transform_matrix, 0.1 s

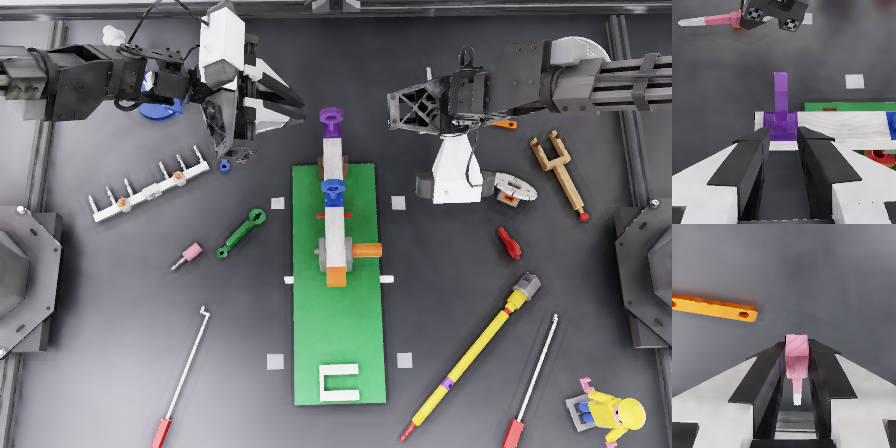R 233 -138 48, 38 0 -93, -5 100 -2, 10. L 192 52 126, 2 -87 -49, -100 -3 0, 16. Camera -156 -7 800, 29 1 -96, -1 -100 -1
right matrix: -0.925 -0.046 0.377 0.233 -0.051 0.999 -0.004 -0.138 -0.376 -0.023 -0.926 0.048; gripper: 0.010
left matrix: 0.015 -1.000 0.021 0.192 -0.493 -0.026 -0.870 0.052 0.870 0.003 -0.493 0.126; gripper: 0.016

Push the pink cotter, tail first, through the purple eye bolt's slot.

right matrix: -0.923 -0.053 0.381 0.235 -0.053 0.999 0.012 -0.134 -0.381 -0.009 -0.925 0.059; gripper: 0.000
left matrix: 0.015 -1.000 0.020 0.192 -0.493 -0.025 -0.870 0.052 0.870 0.003 -0.493 0.126; gripper: 0.017
